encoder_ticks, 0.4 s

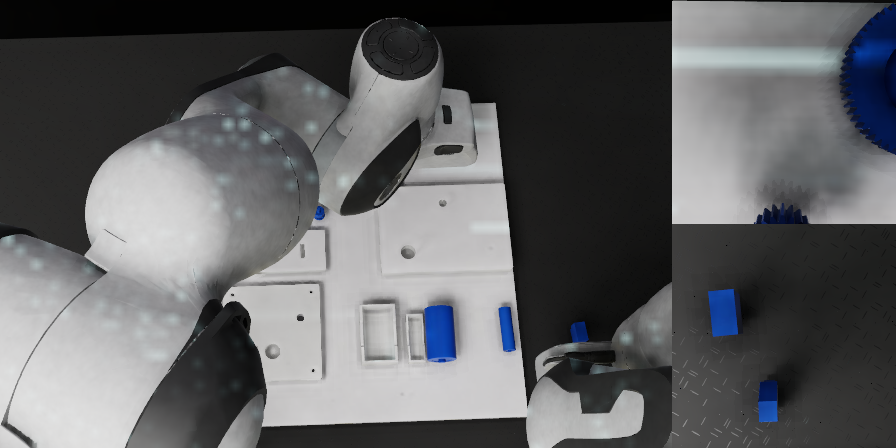R joints 11 2 -28 -173 -5 174 34, 281 -334 67, -2 -2 -100, -2 -100 2, 52. L joints -27 43 -6 -103 8 146 8, 546 -101 33, 1 0 -100, 0 -100 0, 21. Camera 147 -23 1006, 32 -2 -95, -6 -100 0
2177,2072,1726,79,1994,4031,2438,52,1740,2543,1983,880,2135,3708,2134,21

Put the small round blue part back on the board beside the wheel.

2171,2036,1720,52,1977,4032,2436,51,1742,2554,1980,891,2133,3706,2136,14
